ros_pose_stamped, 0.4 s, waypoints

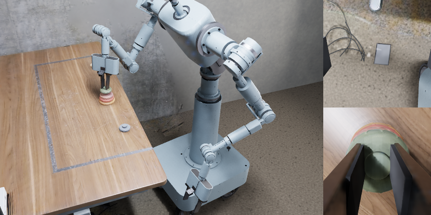R 518 -238 103, 16 12 -98, 60 -80 0, 22. L 352 409 -324, 32 1 -95, -1 -100 -1, 88. Base. Camera 1066 1321 1154, -41 -69 -59, -86 51 0
right_pose: {position: {x: 0.5178, y: -0.2375, z: 0.1033}, orientation: {x: -0.944, y: -0.316, z: -0.093, w: 0.030}}
right_gripper: {position: 0.0216}
left_pose: {position: {x: 0.3517, y: 0.4086, z: -0.3240}, orientation: {x: -0.987, y: 0.007, z: -0.160, w: 0.006}}
left_gripper: {position: 0.0877}
base: {forward: 0.0000, left: 0.0000, turn_left: 0.000}

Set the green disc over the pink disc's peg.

right_pose: {position: {x: 0.5180, y: -0.2370, z: 0.0950}, orientation: {x: -0.944, y: -0.314, z: -0.095, w: 0.032}}
right_gripper: {position: 0.0115}
left_pose: {position: {x: 0.3518, y: 0.4087, z: -0.3240}, orientation: {x: -0.987, y: 0.008, z: -0.161, w: 0.006}}
base: {forward: 0.0000, left: 0.0000, turn_left: -0.001}
